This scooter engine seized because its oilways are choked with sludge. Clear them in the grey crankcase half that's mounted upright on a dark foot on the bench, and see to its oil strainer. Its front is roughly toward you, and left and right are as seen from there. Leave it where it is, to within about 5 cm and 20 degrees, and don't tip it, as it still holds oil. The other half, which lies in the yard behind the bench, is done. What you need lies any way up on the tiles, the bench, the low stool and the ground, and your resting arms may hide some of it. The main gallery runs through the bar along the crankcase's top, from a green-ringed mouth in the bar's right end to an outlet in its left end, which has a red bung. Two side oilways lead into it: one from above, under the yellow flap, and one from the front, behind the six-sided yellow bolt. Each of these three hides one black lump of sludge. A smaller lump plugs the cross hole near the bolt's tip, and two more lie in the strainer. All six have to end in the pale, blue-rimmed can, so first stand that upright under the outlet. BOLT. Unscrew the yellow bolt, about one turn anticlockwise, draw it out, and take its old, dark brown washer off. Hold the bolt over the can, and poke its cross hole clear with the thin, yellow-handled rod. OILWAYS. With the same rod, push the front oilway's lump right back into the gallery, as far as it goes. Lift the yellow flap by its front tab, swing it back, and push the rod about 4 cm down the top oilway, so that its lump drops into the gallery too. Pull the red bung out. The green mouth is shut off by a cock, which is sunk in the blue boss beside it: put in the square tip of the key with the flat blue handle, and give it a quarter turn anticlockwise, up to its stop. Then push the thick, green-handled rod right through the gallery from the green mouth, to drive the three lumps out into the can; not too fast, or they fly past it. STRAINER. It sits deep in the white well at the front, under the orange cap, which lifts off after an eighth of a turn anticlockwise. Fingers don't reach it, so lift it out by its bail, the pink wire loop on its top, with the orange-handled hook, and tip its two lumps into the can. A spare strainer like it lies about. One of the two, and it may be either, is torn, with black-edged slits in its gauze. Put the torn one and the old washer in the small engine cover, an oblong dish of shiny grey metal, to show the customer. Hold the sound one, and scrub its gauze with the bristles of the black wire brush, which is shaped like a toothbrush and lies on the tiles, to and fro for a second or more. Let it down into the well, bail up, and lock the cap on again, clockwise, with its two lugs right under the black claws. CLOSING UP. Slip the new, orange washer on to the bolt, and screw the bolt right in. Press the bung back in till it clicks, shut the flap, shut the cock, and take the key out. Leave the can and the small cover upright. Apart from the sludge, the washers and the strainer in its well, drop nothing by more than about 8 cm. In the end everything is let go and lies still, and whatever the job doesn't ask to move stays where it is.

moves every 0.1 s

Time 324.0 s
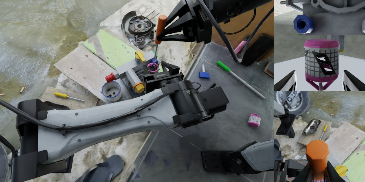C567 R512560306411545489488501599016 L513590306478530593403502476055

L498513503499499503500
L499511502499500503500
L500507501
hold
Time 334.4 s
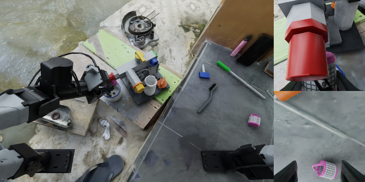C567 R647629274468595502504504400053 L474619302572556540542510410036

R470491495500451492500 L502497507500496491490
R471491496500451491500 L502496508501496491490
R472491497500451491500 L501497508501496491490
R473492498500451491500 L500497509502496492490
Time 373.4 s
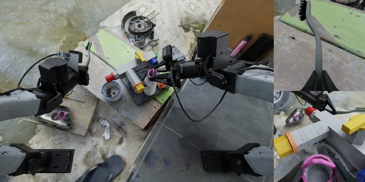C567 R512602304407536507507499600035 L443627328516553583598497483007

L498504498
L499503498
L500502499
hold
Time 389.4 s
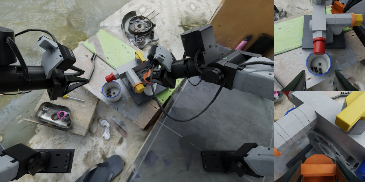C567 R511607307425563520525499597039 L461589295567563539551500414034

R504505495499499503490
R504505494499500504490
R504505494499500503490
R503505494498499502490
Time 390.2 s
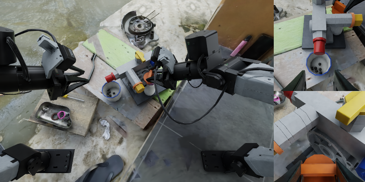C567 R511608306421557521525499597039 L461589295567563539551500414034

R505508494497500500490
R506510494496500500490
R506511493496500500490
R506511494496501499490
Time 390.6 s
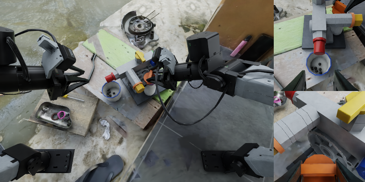C567 R511608306419555521524499597039 L461589295567563539551500414034

R505511494495501498490
R505511494495501497490
R505511494495501497490
R505511495495501497490
R505511495495501497490
R505510495496501497490
R505510495496501497490
R504510496496501497490
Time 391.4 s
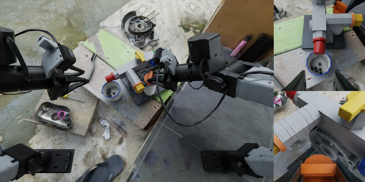C567 R512608305419555521524499597039 L461589295567563539551500414034

R503509497496500497490
R503509497496500498490
R503507497497500499490
R502505498498500500490
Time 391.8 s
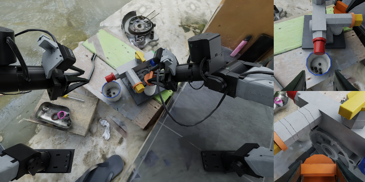C567 R512608305419555520524501597039 L461589295567563539551500414034

R502503498
R502502499499501501490
R499497501
R500496500501500503490
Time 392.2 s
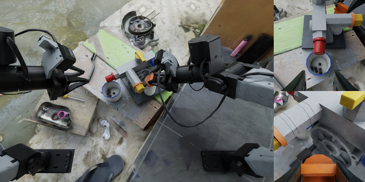C567 R513609305419555520525503597039 L461589295567563539551500414034

R501496500
R501496499
R501495499
R502496498
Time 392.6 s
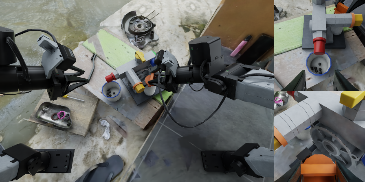C567 R513609305418554520525503597039 L461589295567563539551500414034

R502496498
R503496497
R503497498500500499490
R502499498
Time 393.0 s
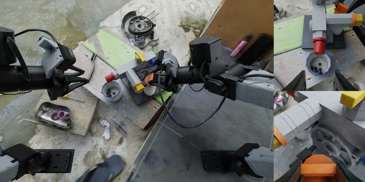C567 R513609304418554520525502597039 L461589295567563539551500414034

R502500498499500498490
R502500499
R501501499499500497490
R501501499499499496490
R500502500499499496490
R500503500499499496490
R500503500500499496490
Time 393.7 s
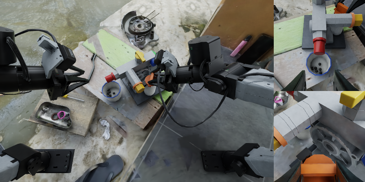C567 R513609305419555520525503597039 L461589295567563539551500414034

R501502500500500497490
R501502501500500497490
R501502501
R501502501
R501502501
R501502501500500497490
R501502501
R501502503500502497490
R501502506500505497490
R501501509502510497490
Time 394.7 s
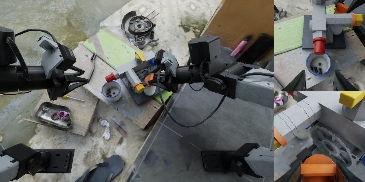C567 R513609305419555520526503596039 L461589295567563539551500414034

R502500512503514497490
R503500511503516497490
R503500511503516498490
R504500510502517498490
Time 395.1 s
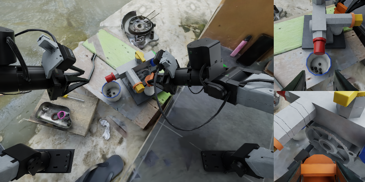C567 R513610305423557529537503593039 L461589295567563539551500414034

R504500510502517498490
R505501510502517498490
R505501510502517498490
R505501510502517498490
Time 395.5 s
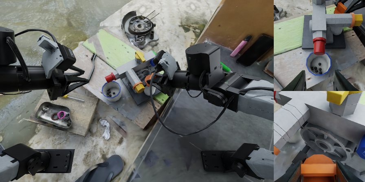C567 R513610305427557538548502588039 L461589295567563539551500414034

R506501509502518498490
R506501509501518498490
R507501509501518499490
R507501509501518499490
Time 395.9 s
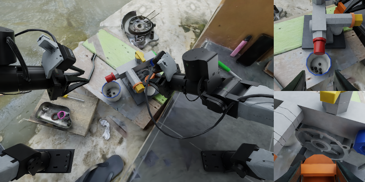C567 R513610305433558547558502581039 L461589295567563539551500414034

R507502508501518499490
R507501508501518499490
R508501508500518499490
R508502508500519500490
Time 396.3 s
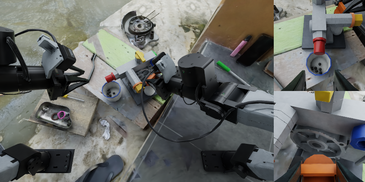C567 R513610305439558555567500574039 L461589295567563539551500414034

R508502508500519500490
R509502507500519500490
R509502507500519500490
R509502507499519500490
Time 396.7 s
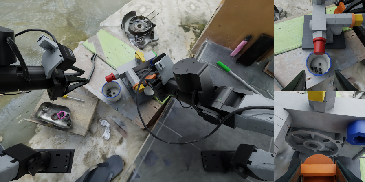C567 R513610305447558562576500565039 L461589295567563539551500414034

R509502507499519500490
R508502506499518500490
R507502505498518501490
R505502504498517501490
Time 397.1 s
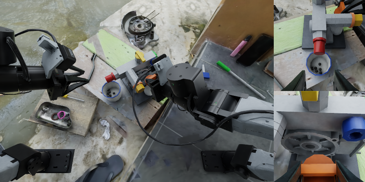C567 R513610305454557568582500557039 L461589295567563539551500414034

R504502503497517502490
R503502503497516502490
R501501502497516503490
R501501502497513503490
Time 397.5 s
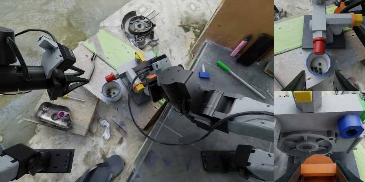C567 R513610306461558572588499548040 L461589295567563539551500414034

R500500500500500500490
R500500500500500500490
hold
hold
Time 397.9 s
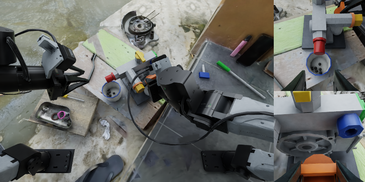C567 R513610306462558572588499547039 L461589295567563539551500414034

R499500499500500500514
R499500499500500500513
R500500500500500500512
R499498502
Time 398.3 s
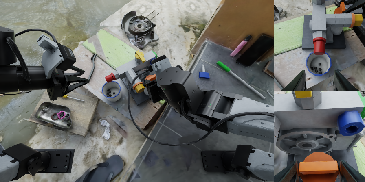C567 R513610305462559571588499548051 L461589295567563539551500414034

R499498501
R498498501
R499499501
R500500501500500500500
R502500500499500499500
R503499499499500498500
R505497496499501497500
R509496493498501496500
R513492487498502495500
R516488483498502496500
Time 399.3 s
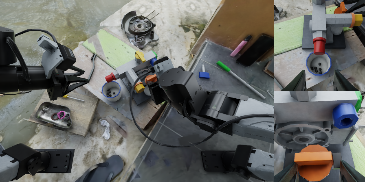C567 R517611302466564569588496547051 L461589295567563539551500414034

R513484479499500497500
R507473481502499502500
R501464484503495506500
R499463485502491508500
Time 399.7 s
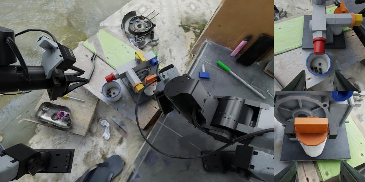C567 R522610294468570564587494550051 L461589295567563539551500414034

R501465487501487509500
R502466489500483510500
R512462500503485509500
R519455509507488509500
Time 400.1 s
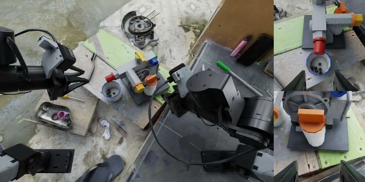C567 R529605291459571557582501557051 L461589295567563539551500414034

R516455514510491508500
R510458514512494507500
R499465511511494506500
R493468510511495506500
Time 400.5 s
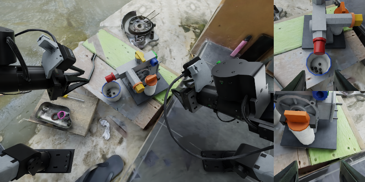C567 R535602292458571556581501559051 L461589295567563539551500414034

R490468510511496507500
R490467510511497508500
R490467511511497508500
R490467511511498508500
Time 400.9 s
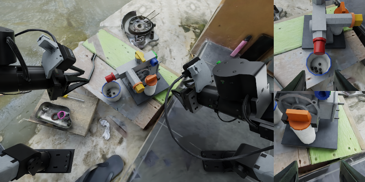C567 R535601292456570556579501561051 L461589295567563539551500414034

R490468511511498507500
R491472510510499507500
R493480508507499505500
R495489505504500503500
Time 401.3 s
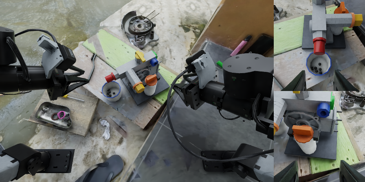C567 R533595294452563561578500562051 L461589295567563539551500414034

R497495503
R499499502
R500502500
R500503499
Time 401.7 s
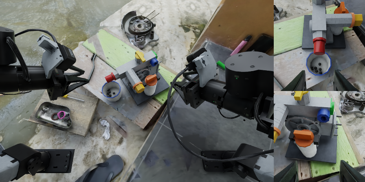C567 R533593295451562561578500562051 L461589295567563539551500414034

R500503499
R500503499
R500503500
R501502500
hold
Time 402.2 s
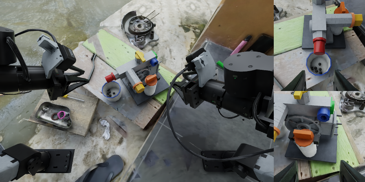C567 R532594295451562561578500562051 L461589295567563539551500414034

hold
hold
hold
hold
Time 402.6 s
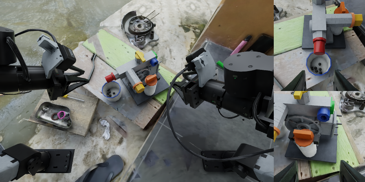C567 R532594295451562561578500562051 L461589295567563539551500414034

hold
hold
hold
hold
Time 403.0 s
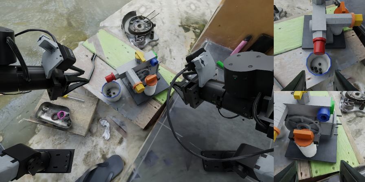C567 R532594295451562561578500562051 L461589295567563539551500414034

hold
hold
hold
hold
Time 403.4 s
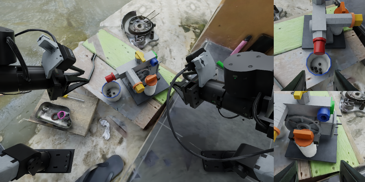C567 R532594295451562561578500562051 L461589295567563539551500414034

done
